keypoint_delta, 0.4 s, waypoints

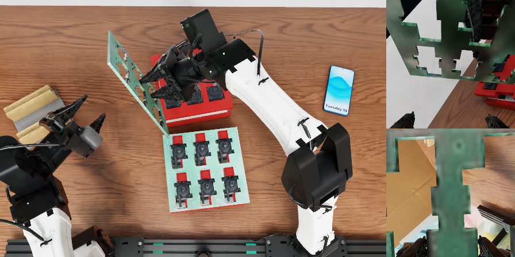R -99 664 323, -85 52 -12, 51 72 -47, 36. L -206 621 254, 56 10 82, 53 71 -46, 48. Camera 903, 0 95 32, 100 0 0

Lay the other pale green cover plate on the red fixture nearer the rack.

R531489522532550499498498539 L473554475488522502477525511
